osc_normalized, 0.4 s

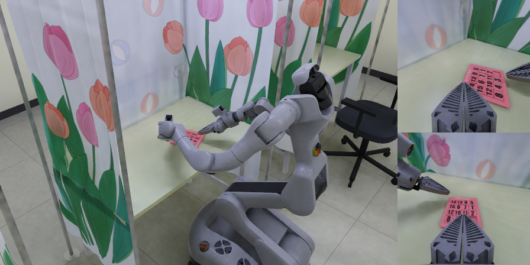R 418 -116 58, 78 22 -59, 28 -96 1, 0. L 529 1 55, 42 -64 -64, -84 -54 -1, 0. Base. Camera -562 1311 1243, 47 -68 -56, -82 -57 0

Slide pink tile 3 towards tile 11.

[-0.024, -0.003, 0.018, 0.000, 0.000, 0.000, 1.00, -0.012, 0.028, 0.024, 0.006, -0.003, 0.003, 1.00, 0.000, 0.000, 0.000]
